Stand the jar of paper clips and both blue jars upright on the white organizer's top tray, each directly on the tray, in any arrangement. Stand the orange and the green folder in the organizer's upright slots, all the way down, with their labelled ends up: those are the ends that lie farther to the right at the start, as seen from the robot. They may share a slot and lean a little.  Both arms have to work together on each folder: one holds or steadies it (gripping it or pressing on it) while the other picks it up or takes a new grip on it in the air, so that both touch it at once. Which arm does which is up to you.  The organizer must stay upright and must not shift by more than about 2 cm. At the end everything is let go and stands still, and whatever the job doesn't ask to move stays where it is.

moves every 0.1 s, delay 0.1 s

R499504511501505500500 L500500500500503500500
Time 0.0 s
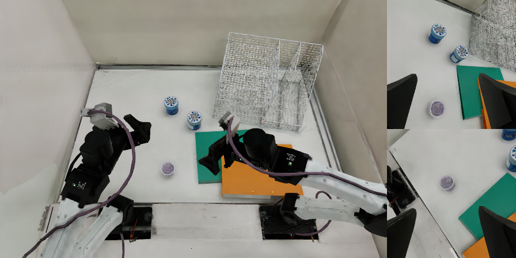C560 R508672333419536546556527578088 L453665350518528594587451498088

R497508523503511500500 L500500499500505501500
R494516534504516499500 L488499503500501501500
R493520544505520499500 L479499505501498501500
R495512537505517501500 L482498504
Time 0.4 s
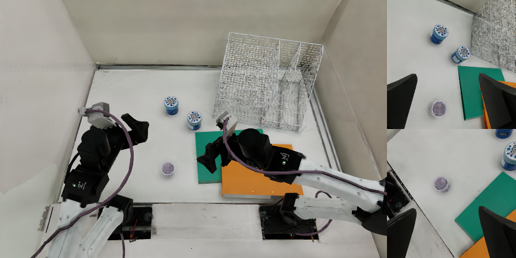C560 R506679338425540553564524573088 L448665351514528595587451501088

R496509539505518502500 L488498503501499501500
R495507540506519502500 L495498501501500501500
R493510543506520501500 L494499502501499501500
R494517545506521500500 L494499502
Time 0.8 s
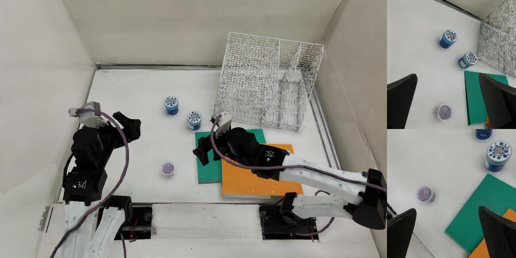C560 R504686348435541564575520563088 L443665352510528595587451505088

R496517546506521500500 L496499502
R497513545507521501500
R498514545507522501500 L502498501
R498514545508522502500 L501498501
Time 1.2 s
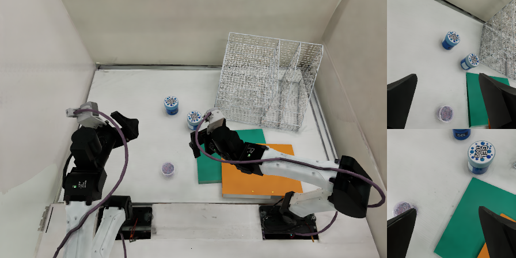C560 R503696359449543574585514551088 L442665352508528596587451507088

R498512545509522502500 L501498501
R498511544509521502500 L501498501
R497511541509520502500 L501498501
R495509540509519503500 L500498501
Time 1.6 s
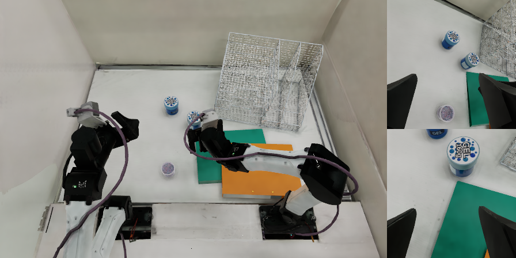C560 R503709369465544583593506536088 L442665352509528595587451506088

R495500533509515504500 L500498501
R496499528509513504500 L500498501
R497497525508511503500 L500498501
R495498524508510503500 L500498501
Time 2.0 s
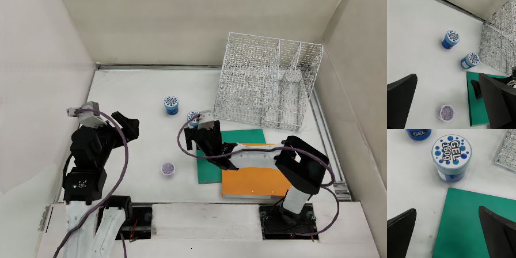C560 R503716375474542587596503527088 L443665352509528595587452506088

R496500522506510502500 L500498501
R497498519506509502500
R497495515505507502500
R498493513505506502500
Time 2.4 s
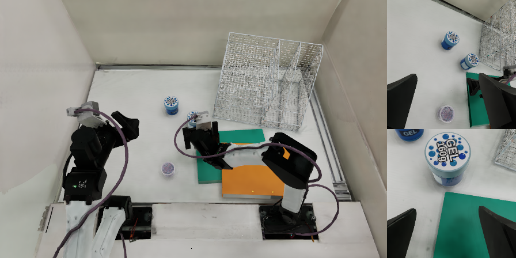C560 R503721378479542588597500523088 L443665352509527596587452505088

R498493511504505502500
R499494511504505502500
R499495510504505501500
R499495510504505501500
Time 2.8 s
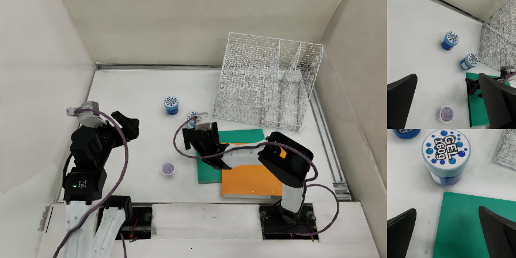C560 R503723378480542589597499522088 L443665352509527596587452505088

R498493510504504502500
R498490510504504502500
R497488510504504503500
R498488510504504503500
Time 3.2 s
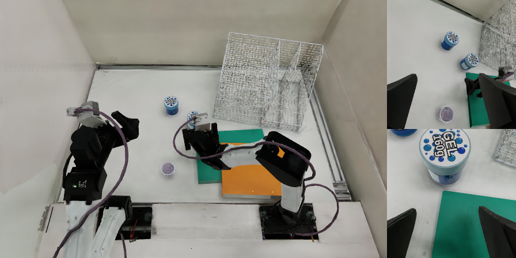C560 R503724378481542589598498522088 L443665352509527596587452505088

R498488510504504503500
R498488510504504503500
R498489508503504502500
R499493505502503501500
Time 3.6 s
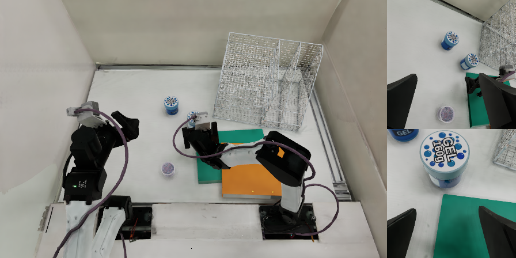C560 R502722380482540590598500520088 L443665352509527596587452505088

R500498502
R501502500
R501503499
R501502499
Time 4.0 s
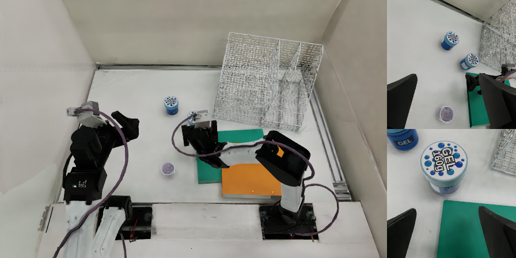C560 R502721381484539591598500518088 L443665352509527596587452505088

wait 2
R494504505500496500500
R488507511500493500500
R486514524499493499500
R485518533499494499500
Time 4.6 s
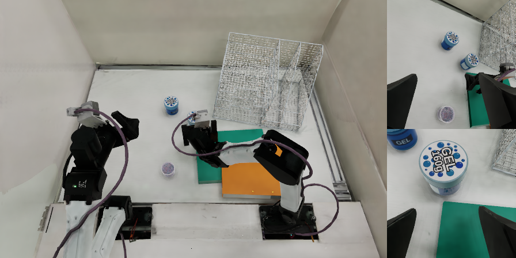C560 R502724384483539590598499519088 L443665352509527596587452505088

R487512526499495499500
R488509526500496500500
R488507526500496500500
R488503528501497501500
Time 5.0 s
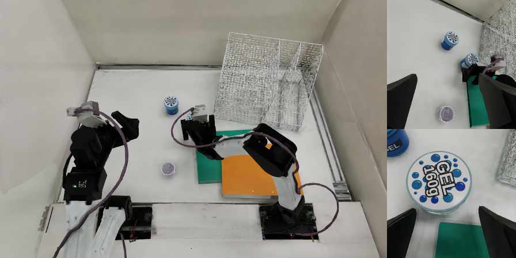C560 R501728393484541590598498518088 L443665352509527596587452505088

R491502527501498502500
R496499517
R494494509501498502500
R493494503501497501495
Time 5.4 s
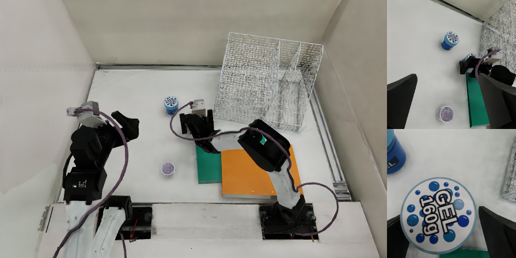C560 R500729401486540590599499516088 L443665352509527596587452505088

R492495501501497501495
R493497500501497501493
R494499500500497500500
R494499500500497500495
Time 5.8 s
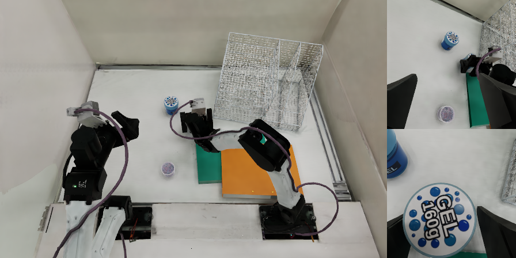C560 R499729401486539591599500516081 L443665352509527596587452505088

R494499501500497500500
R494500500500497500495
R496502500
R497502500500498500494
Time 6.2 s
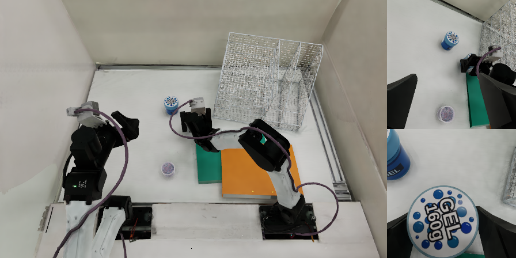C560 R499728401485539591599500517076 L443665352509527596587452505088

R497501501
R497500501500498500471
R498499501501499501473
R498498501501499501481
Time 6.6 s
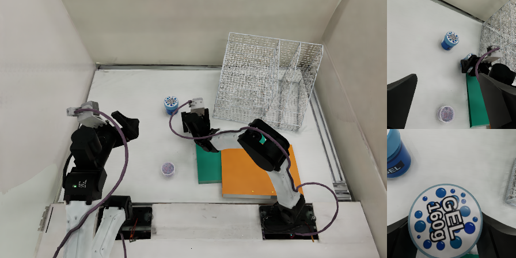C560 R498729401484540590598500518065 L443665352509527596587452505088

R499498501501500501482
R499498501501500501482
R499498501501500501482
R501488500500499499490
R504479498499499497490
R507465500500499496490
R510451502500500496490
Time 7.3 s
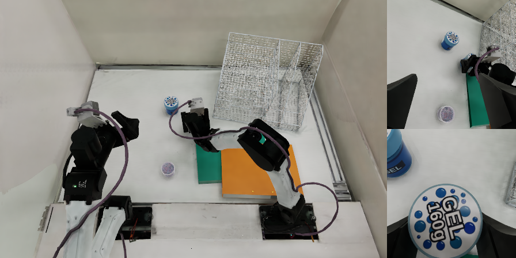C560 R498729401483540590598498519065 L443665352509527596587452505088

R510430506503500498490
R508410512506501502490
R505420511507501504490
R503418510508501504490
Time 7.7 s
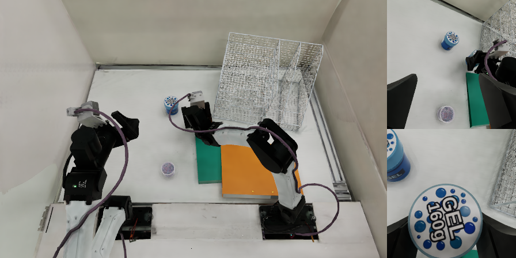C560 R500717403484542589598494520065 L443665352509527596587452505088

R502421507507500503490
R502420507506499502490
R502412508506499503490
R504425505506499503490
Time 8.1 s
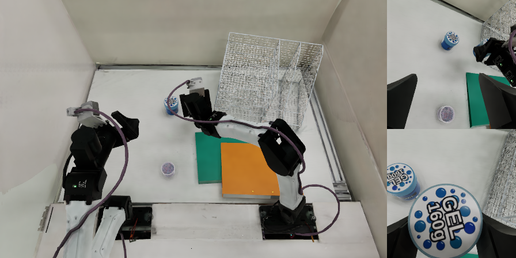C560 R498701406483538591598494521065 L443665352509527596587452505088

R505427506506499503490
R506432506504498502490
R508426510504498502490
R511417513505498503490
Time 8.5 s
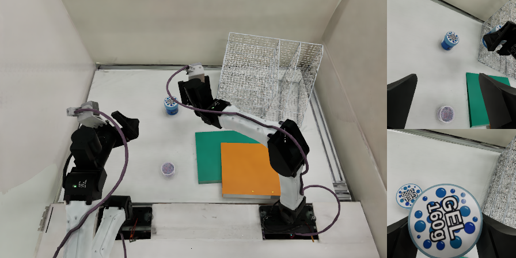C560 R497684409480534592597495523065 L443665352509527596587452505088

R520417516506498504490
R527423517505498503490
R539435520503498503490
R548442522502499503490
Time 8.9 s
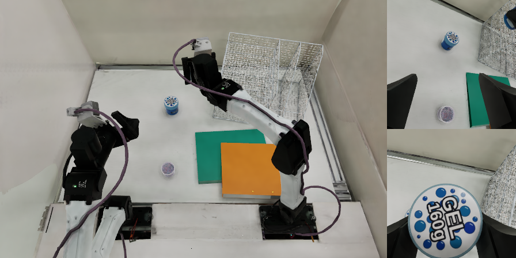C560 R503658418478526594597499523065 L443665352509527596587452505088

R548460521
R545475518
R539485515499498500490
R523488507
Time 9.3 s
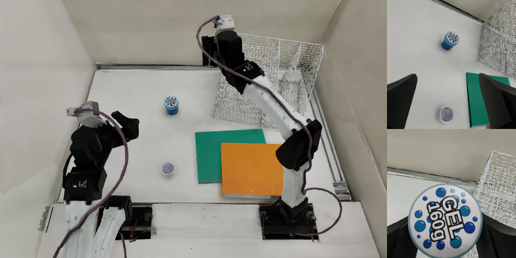C560 R520651427480527594598500521065 L443665352509527596587452505088

R522487508501498501490
R525487511501498502490
R533491516501499501490
R528490513
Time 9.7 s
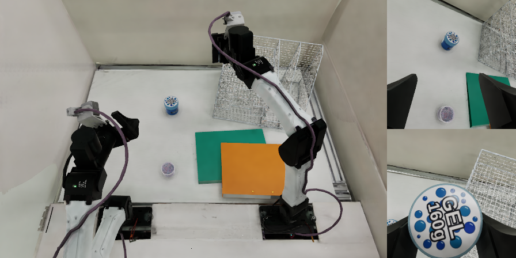C560 R526651430479529593598500522065 L443665352509527596587452505088

R530493514501501501490
R527495513500500501490
R529497515500499501490
R522495511
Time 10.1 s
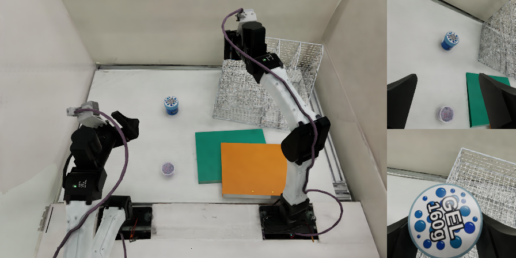C560 R537654436482532593598500519065 L443665352509527596587452505088

R527499512500500501490
R527502513499500500490
R529505515498500500490
R523503512
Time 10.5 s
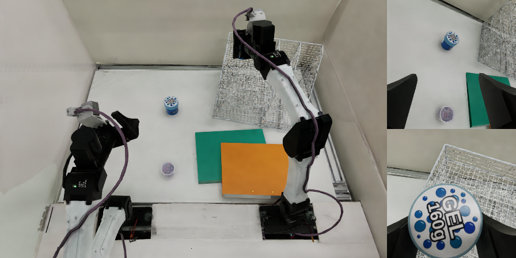C560 R548660442484536592598500517065 L443665352509527596587452505088

R524506514498501500490
R522507515498501500490
R521506517499500500490
R518505514499500500490
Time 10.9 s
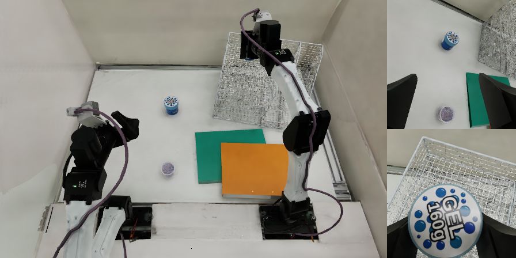C560 R556667448486541590599500515065 L443665352509527596587452505088

R515500514501501501490
R509492515504501502490
R505485515507501502490
R503483514507500502490
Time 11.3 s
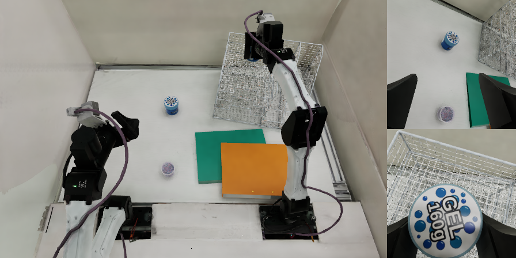C560 R560672452488544589599500513064 L443665352509527596587452505088

R503481513507501502490
R503479512508501502490
R504482507507501502490
R503485503505501502490
